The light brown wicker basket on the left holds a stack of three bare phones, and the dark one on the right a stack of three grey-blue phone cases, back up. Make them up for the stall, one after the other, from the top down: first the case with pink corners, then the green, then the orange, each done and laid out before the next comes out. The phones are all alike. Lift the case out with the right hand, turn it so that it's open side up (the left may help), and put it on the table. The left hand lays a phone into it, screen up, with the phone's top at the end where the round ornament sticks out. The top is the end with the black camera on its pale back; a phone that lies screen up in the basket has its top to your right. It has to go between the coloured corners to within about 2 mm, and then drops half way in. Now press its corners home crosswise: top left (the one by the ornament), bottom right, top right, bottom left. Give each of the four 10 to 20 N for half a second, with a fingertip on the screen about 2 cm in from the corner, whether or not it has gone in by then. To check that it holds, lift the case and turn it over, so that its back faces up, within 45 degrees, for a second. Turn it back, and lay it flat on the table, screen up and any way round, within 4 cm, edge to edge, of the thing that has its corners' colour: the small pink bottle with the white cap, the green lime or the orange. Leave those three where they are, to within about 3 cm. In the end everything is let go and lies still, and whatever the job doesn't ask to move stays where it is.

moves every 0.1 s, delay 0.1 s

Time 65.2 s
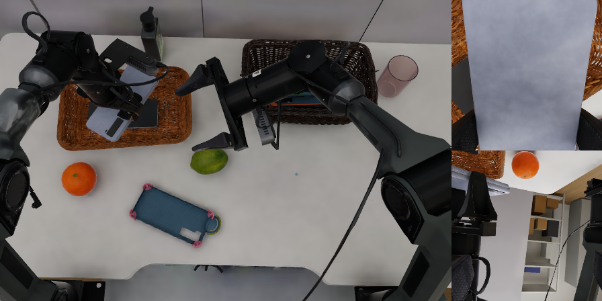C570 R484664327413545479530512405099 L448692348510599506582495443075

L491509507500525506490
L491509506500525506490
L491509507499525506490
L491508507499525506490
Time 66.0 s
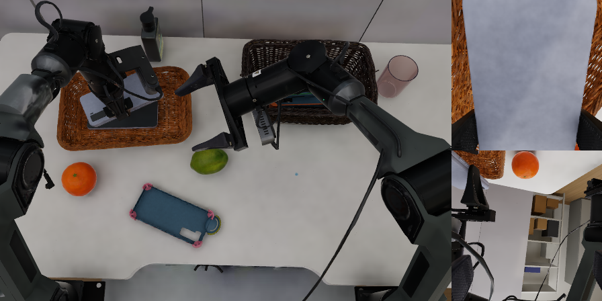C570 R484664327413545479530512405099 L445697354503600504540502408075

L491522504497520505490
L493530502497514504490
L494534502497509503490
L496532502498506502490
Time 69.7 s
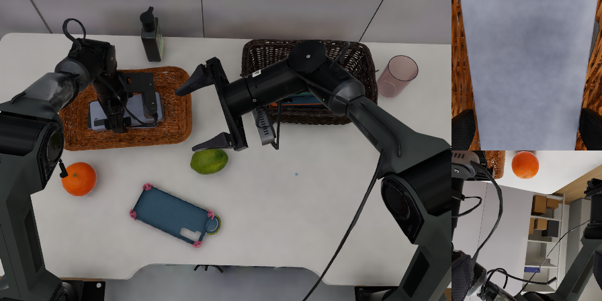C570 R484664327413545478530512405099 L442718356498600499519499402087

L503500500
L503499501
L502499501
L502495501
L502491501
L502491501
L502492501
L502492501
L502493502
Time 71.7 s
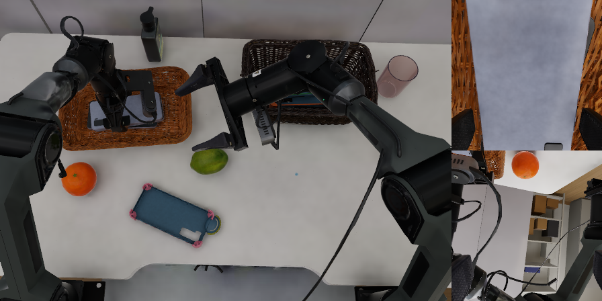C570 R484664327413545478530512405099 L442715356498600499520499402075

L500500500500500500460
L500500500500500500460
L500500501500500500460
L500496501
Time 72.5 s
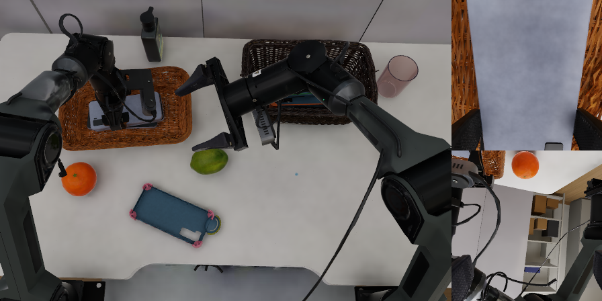C570 R484664327413545478530512405099 L442712355498600498520498402075

L502456500505494498490
L503464498504487497490
L504472496503483496490
L505481494502478496490
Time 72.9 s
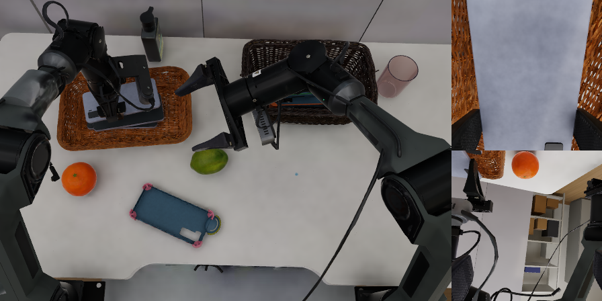C570 R484664327413545478530512405099 L443699355501600502531502405075

L505487492502476496490
L505491490501475495490
L506492491501475495490
L506492493501475495490
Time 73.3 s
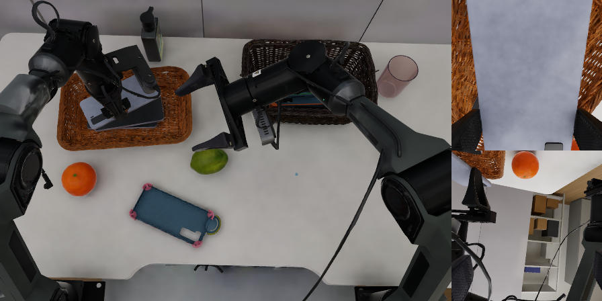C570 R484664327413545478530512405099 L444696351504600502556500417075

L506491494502475495490
L506492495502475494490
L507492495502475494490
L507492496502475494490
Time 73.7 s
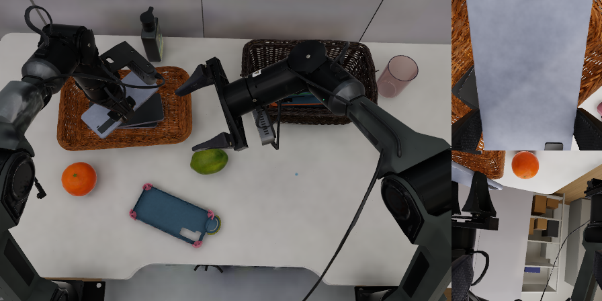C570 R484664327413545478530512405099 L445693348508600503577496436075

L506492496502475494490
L506492496501475494490
L506492495501475494490
L506492495501475494490
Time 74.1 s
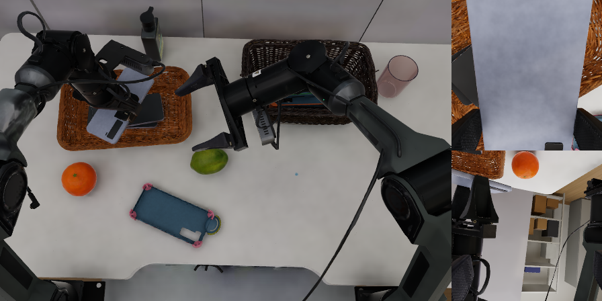C570 R484664327413545478530512405099 L447691345512599504591491460075

L505492495501475494490
L505492496501475494490
L506493496500475494490
L506493496500475494490
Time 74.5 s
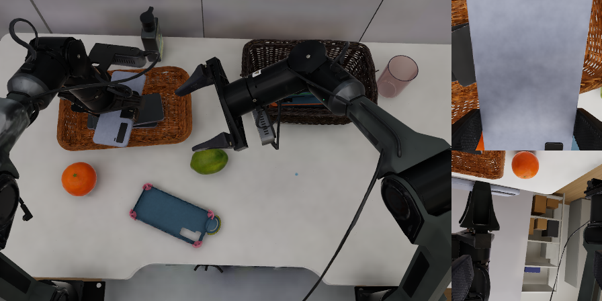C570 R484664327413545478530512405099 L448689341515599505598485487075

L506493495500475494490
L505493495500475493490
L505493495500475493490
L505493496500475493490
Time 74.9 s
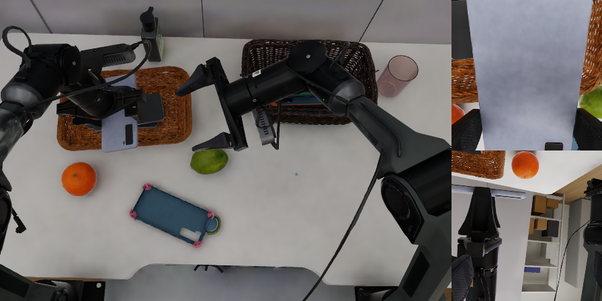C570 R484664327413545478530512405099 L449687338519598507597480515075

L504494496500475493490
L504494496499475493490
L504494496499475493490
L504494496499475493490
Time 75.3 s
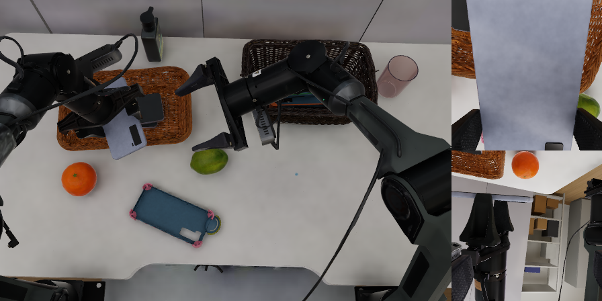C570 R484664327413545478530512405099 L450685335523597509587475542075

L504494496499475493490
L504494496498475493490
L504495496498475493490
L504495495498476493490
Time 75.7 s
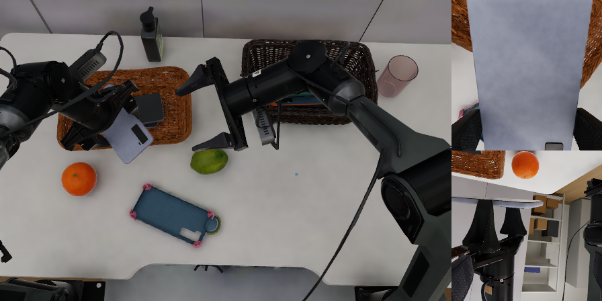C570 R484664327413545478530512405099 L451683331527596511570473566075

L504495495498476493490
L504495495498476492490
L504496495497476492490
L504496496497476492490
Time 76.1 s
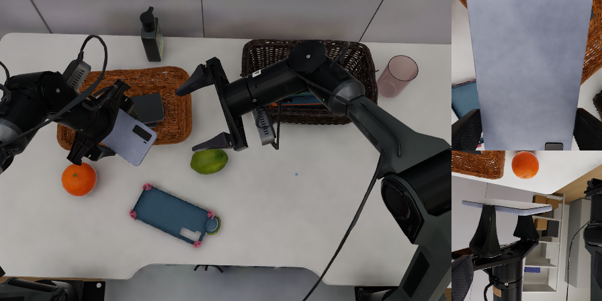C570 R484664327413545478530512405099 L452682328531594513548473583075

L503496496497475492490
L503496496497475492490
L503496496497475492490
L503497495496476492490
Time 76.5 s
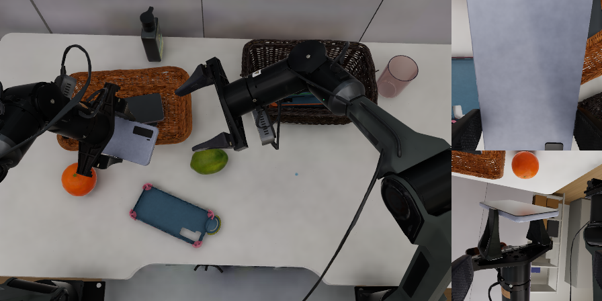C570 R484664327413545478530512405099 L453681324534593516522476595075

L503497495496476492490
L503497495496476492490
L503497496496476492490
R497501499 L502498497496478492490
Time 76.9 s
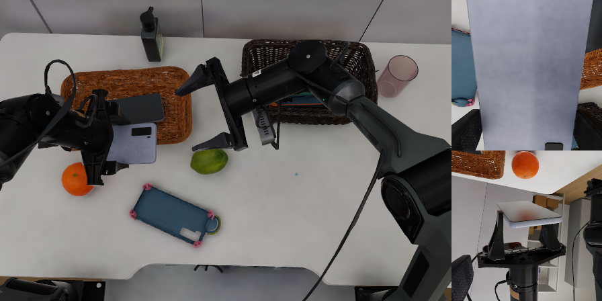C570 R484664327413545478530512405099 L454680321537591518494483598075

R495502499 L502498497497480493490
R488506497 L502498499498485494490
R481510496 L501498501499489496490
R471515494 L500499503501494498490
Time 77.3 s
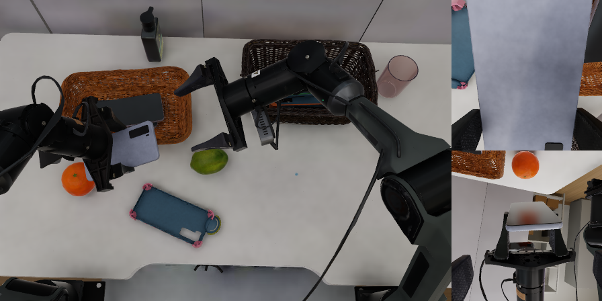C570 R483664326413545479530513405099 L455679319539590520476489596075

R468519494 L500500504502497499490
R473516496 L500500504502498500490
R477512498 L500500505
R479509499 L499500505
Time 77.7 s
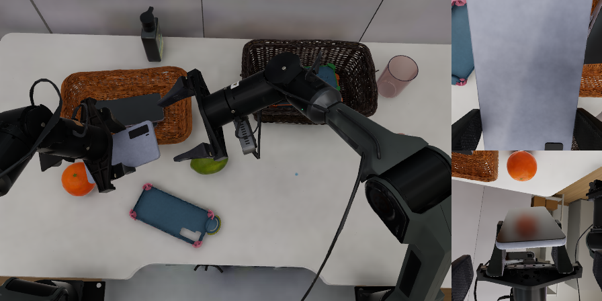C570 R475670324414546478530511405099 L455679319539590520474490596075

R480508500 L499500504
R482507500 L499500502
R487505501
R488504501
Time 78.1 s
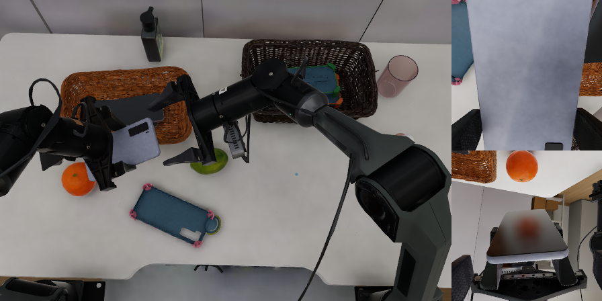C570 R471672323414546478530511405099 L455679320539590522473488596075

R488504501
R487504501
R486505500
R488504501
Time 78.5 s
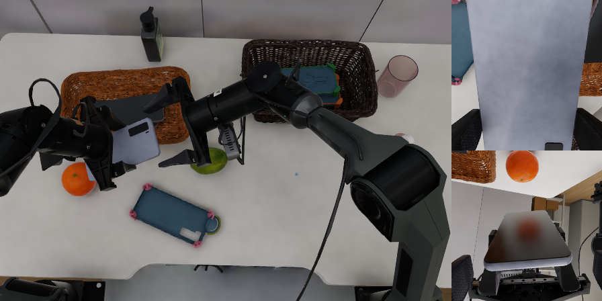C570 R469673323414546478530511405099 L455679320539590522473488596075

R489504501
R491503502
R493502502
R494501502
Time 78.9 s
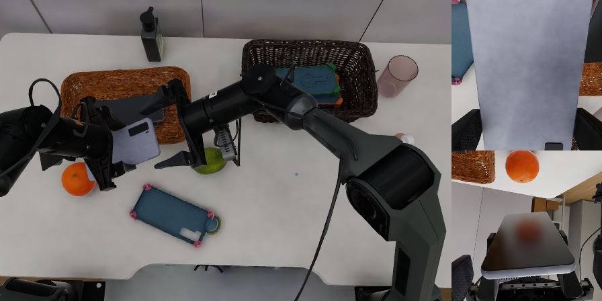C570 R467674322414546478530511405099 L455679320539589522473488596075

R494501502
R494501502500501501460
R494501502500501501460
R496501501500501501460
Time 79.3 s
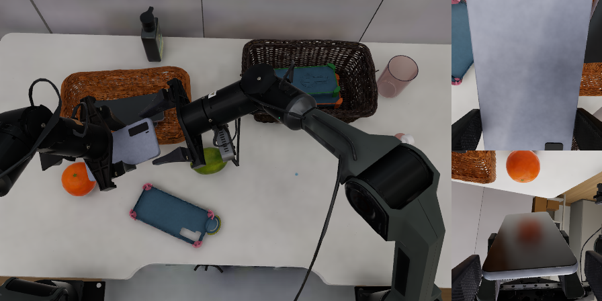C570 R467674323413545479529511405075 L454679320539590522473488596075

R497501500500500501460
R497500500500500500460
R498500499500500500460
hold
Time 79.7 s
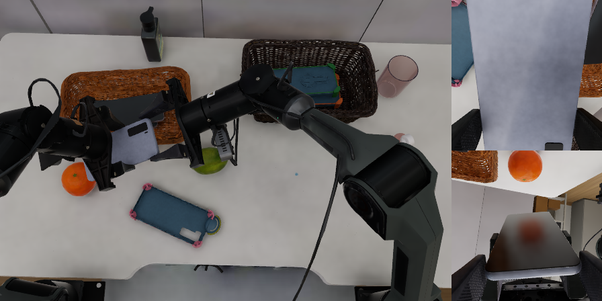C570 R466674323413545479529512405075 L454680320538590522473488596075

L502500500
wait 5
L501500500500500499518
L501500500500500499518
L501500500500500499515
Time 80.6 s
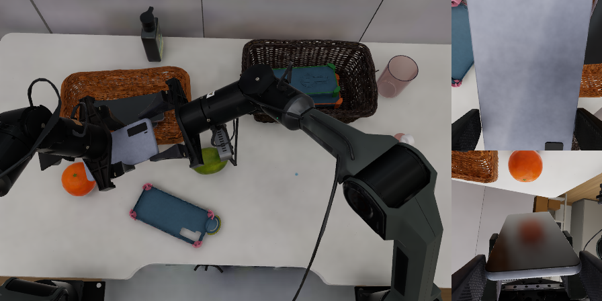C570 R465675323413545479529512405075 L455679320539589522472488595090

R503497501
R504496503 L497501500
R504497503 L497501500
R504497502 L497501500
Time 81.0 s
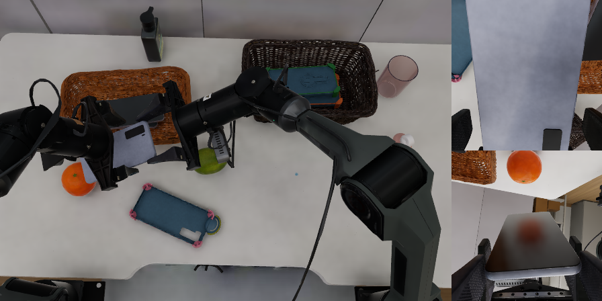C570 R465675323413546479529512405075 L455679320540589522472488595092

R503497501 L495494498
R502497500 L492486497
R501497499 L489478494
R500498499 L488476491
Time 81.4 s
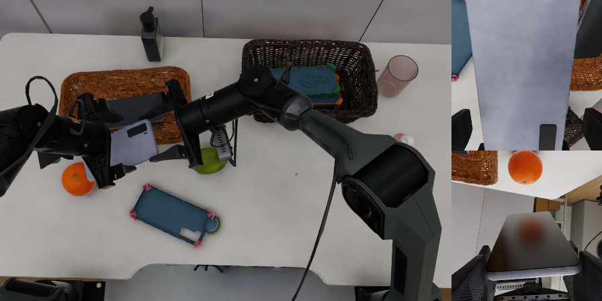C570 R466675323413545479529511405075 L454675320540588525473486595092

R500498500 L489478489
R500498500 L491482490
L493486491
L495491493
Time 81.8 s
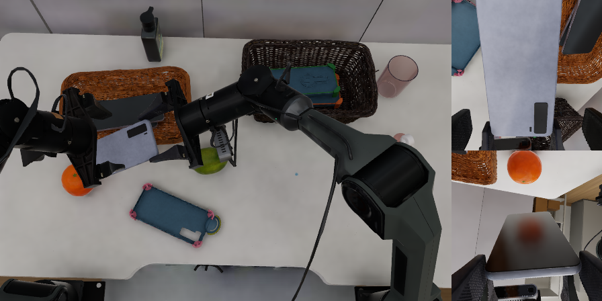C570 R466675323413545479529511405075 L451668318540588525473486595092

L495493494
L495493494
L495492494
L495492494
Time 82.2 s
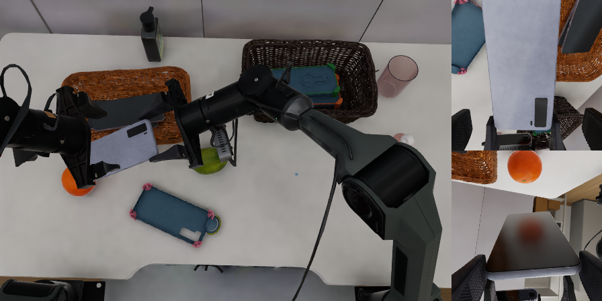C570 R466675323413545479529511405075 L449666317540588524473486595092

L495492494
L496494495
R500500500520490505490 L497497496507520506500
R500500500539480510490 L498499496515539512500
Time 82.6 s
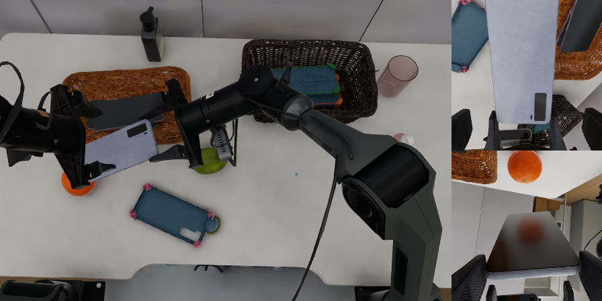C570 R466675323413545479531515406075 L448664317540589524477484596092

R500500500554473514490 L498500497522555517500
R500500500559470515490 L499500497524560518500
R500500500561470515490 L499500497525561519500
R500501500561470515490 L499500497525561519500
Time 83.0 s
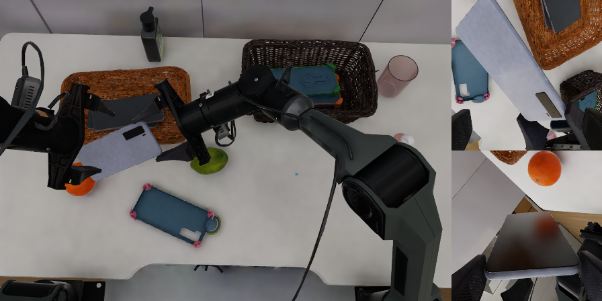C570 R465674323414546479550569447075 L448663317539589524541460582092

R500501501561470515490 L499500497525561519500
R500502501561470515490 L499501496525562519500
R500502501561470515490 L499501496525562519500
R500502502561470516490 L499501496525562519500
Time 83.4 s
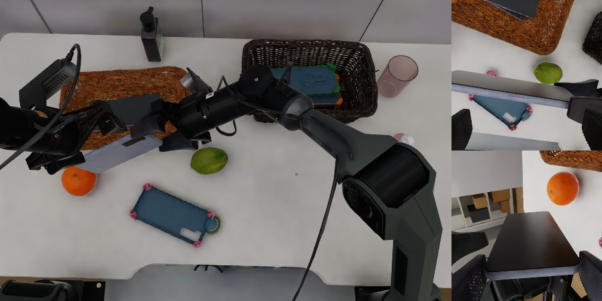C570 R465673321414547480543588521075 L449663317538589524588457521092

R500502502561470516490 L499502496524562519500
R500502502561470516490 L499502496524561518500
R500502502561470516490 L499502496524561518500
R499502502561470516490 L500502496524561518500
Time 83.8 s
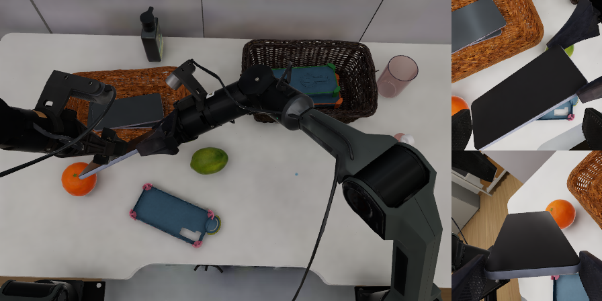C570 R466673321414547481512554583075 L448663317537589525583480448092

R499501502560470516490 L501502496524562518500
R499501502560470516490 L501502496524562518500
R498501502541480511490 L500502496515541512500
R498501502521490506490 L500502497507521506500
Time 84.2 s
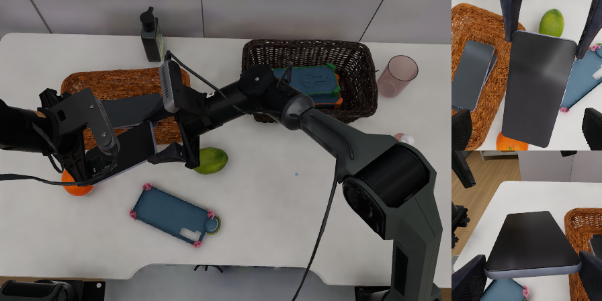C570 R467674320413546482476492597075 L448663317537589526532513406092

R498501502506497502490 L500502497500506501500
R498501502 L500502497
R498500502 L500502497
R498501502 L501502497
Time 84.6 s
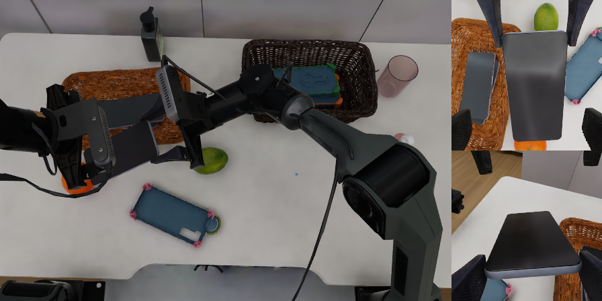C570 R466674320413546482474487596075 L448663317537589526528516405092

R499502502 L501502497
R499502501 L501501498
R499502500
hold
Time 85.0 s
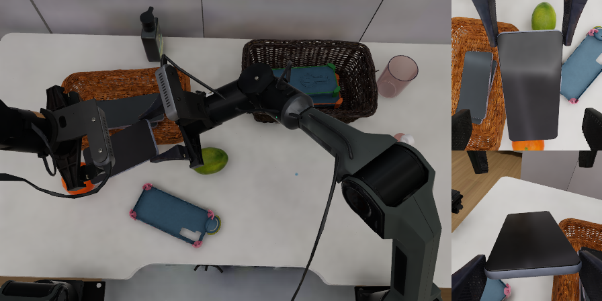C570 R466674321413546482474487596075 L448663316537590524527515405092

hold
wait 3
L505505502501501497500
L511510503501502494500
L518518506502502489500
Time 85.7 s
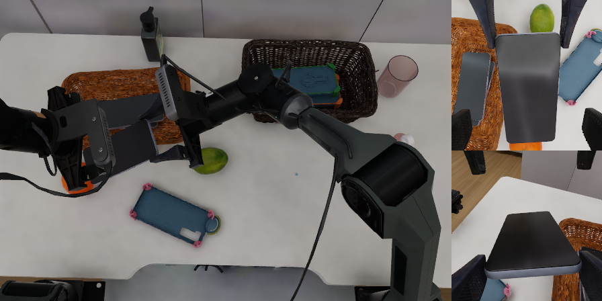C570 R466674321413546482474487596075 L450664315540589522527512404092

L520522510503502487500
L519522511504501488500
L512514509504501492500
L509512508504500495500
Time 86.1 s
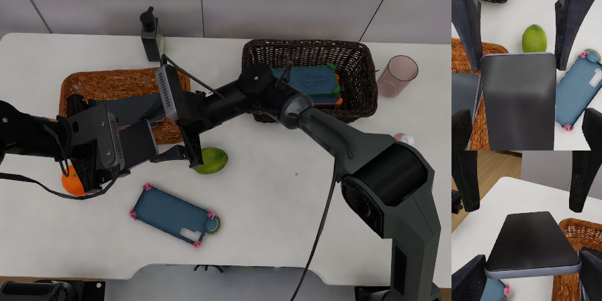C570 R466674321413546482474487596075 L456671317553582522526509404092

L507511508503499496500
L507513507502498496500
L506512506502499497500
L505510505502499498500
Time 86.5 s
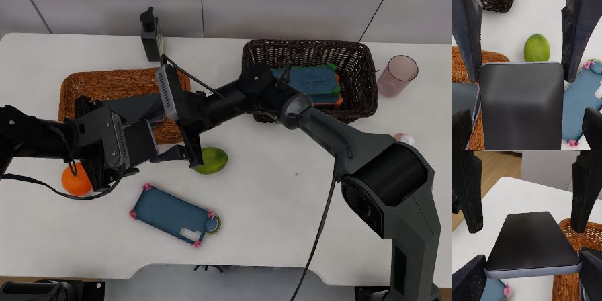C570 R466674321413546482474487596075 L459674319557579524528508404092

L504509504502499498500
L505509504
L505509503
L505508503
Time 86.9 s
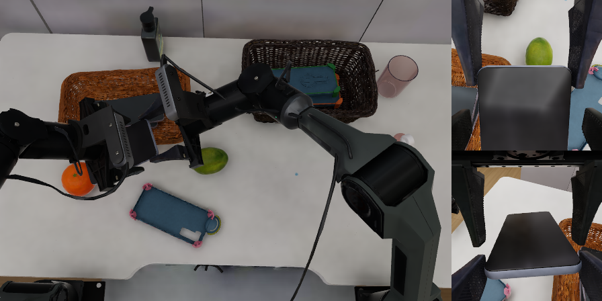C570 R466674321413546482474487596075 L460677320558577525530508405092

L503506502
L502504501
L501503500
L501502500
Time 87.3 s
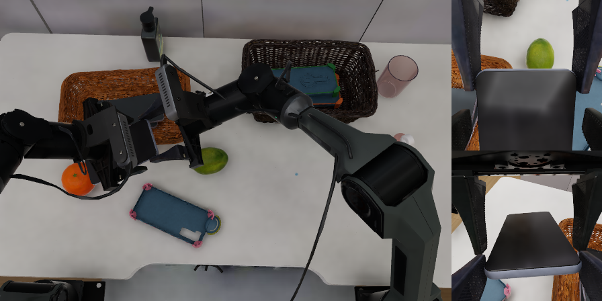C570 R466674321413546482474487596075 L461677320558577525530508405092

L500502500
L500502500
L500502500
hold
hold
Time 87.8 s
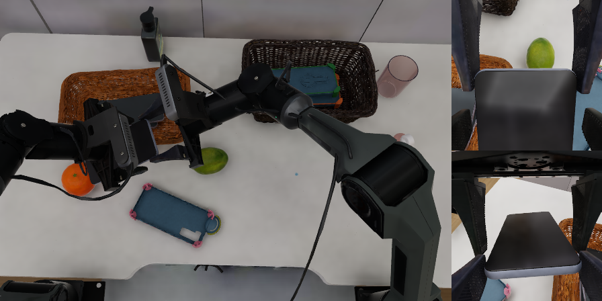C570 R466674321413546482474487596075 L461678320558577525530509405092

hold
hold
L497501499502500501500
L494501498503499501500
L492501498505498501500
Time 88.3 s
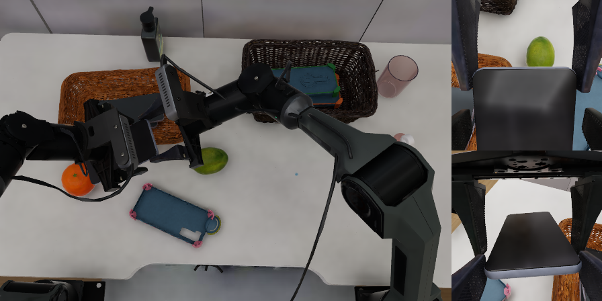C570 R466674321413546482474487596075 L460679320557578525529510405092

L491499499506497501500
L492498501505497500500
L495497501503498500500
L497496502
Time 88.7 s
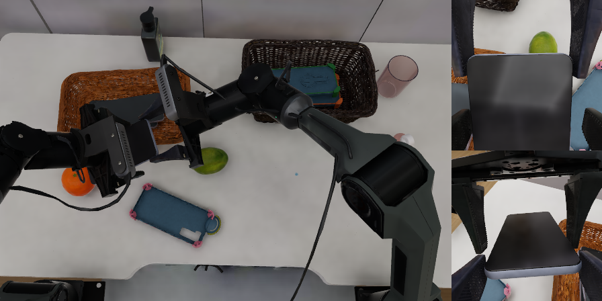C570 R466674321413546482474487596075 L459680319556577530531514406092

L498496501
L498497501
L498497501
L498497501
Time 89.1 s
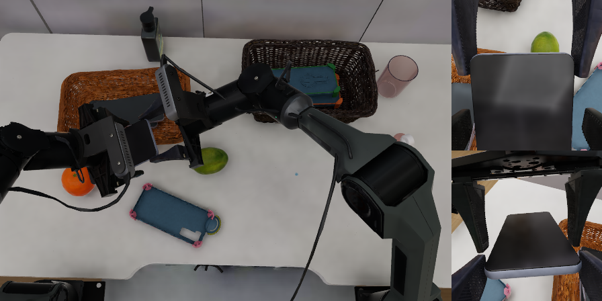C570 R466674321413546482474487596075 L458679319556577531531515406092

L499498501
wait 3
L499499500
hold
L499499500500500500460
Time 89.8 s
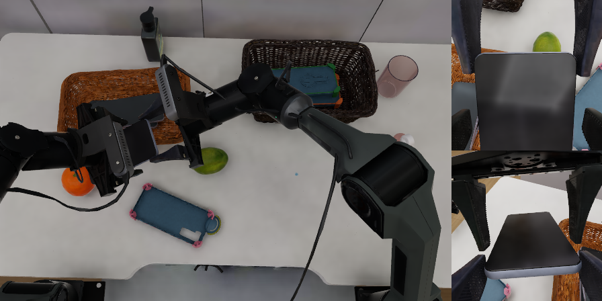C570 R466674321413546482474487596075 L458679320556576532532515406092

L500499500500500500460
L500499500500500500460
L500499500500501500460
L500499499500501500460
